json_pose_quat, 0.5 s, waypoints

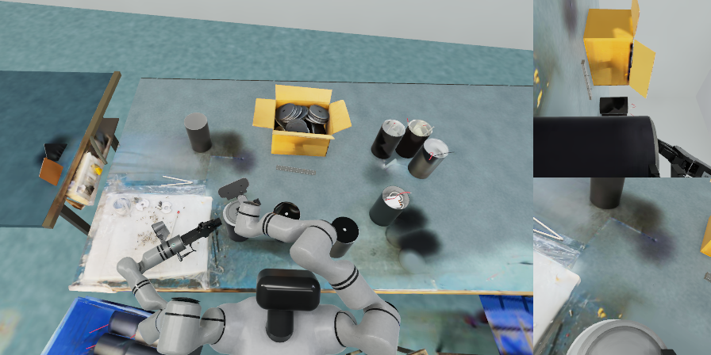R 423 105 179, 53 5 -85, 40 -89 20, 0. L 353 215 170, 55 -84 0, 0 -1 100, 18. Camera -82 45 1189, 53 0 -85, 2 -100 2
{"right": {"position": [0.423, 0.105, 0.179], "rotation": [0.038, 0.933, 0.228, 0.275], "gripper": 0.000}, "left": {"position": [0.353, 0.215, 0.170], "rotation": [0.676, 0.679, 0.200, 0.205], "gripper": 0.018}}

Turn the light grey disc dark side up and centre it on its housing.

{"right": {"position": [0.426, 0.090, 0.181], "rotation": [0.038, 0.934, 0.229, 0.271]}, "left": {"rotation": [0.672, 0.683, 0.198, 0.207], "gripper": 0.019}}
